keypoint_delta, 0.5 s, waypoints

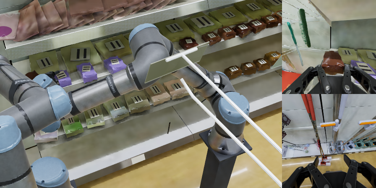R -202 752 278, 19 87 -45, -92 0 -39, 87. L -460 1011 1142, -63 24 74, 76 0 64, 61. Camera 1080, 0 69 73, 100 0 0

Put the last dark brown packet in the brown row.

R500500500504500502496500498 L645469611489479489550500547
